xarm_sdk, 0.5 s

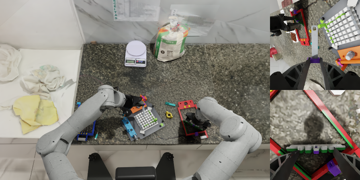R 407 -379 23, -1 0 -100, -51 -86 0, 67. L 471 -55 196, 17 -71 -69, 8 71 -70, 23. Camera 8 12 1236, 47 -2 -88, -2 -100 2
right.set_servo_cartesian([407.2, -379.1, 23.3, 179.8, 0.3, -31.0])
right.set_gripper_position(696)
left.set_servo_cartesian([471.4, -54.6, 195.5, -134.4, 10.4, -176.2])
left.set_gripper_position(234)

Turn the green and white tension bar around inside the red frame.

right.set_servo_cartesian([407.6, -381.3, 89.2, 178.5, -7.8, -23.5])
right.set_gripper_position(629)
left.set_servo_cartesian([471.3, -54.7, 195.4, -134.4, 10.4, -176.2])
left.set_gripper_position(114)
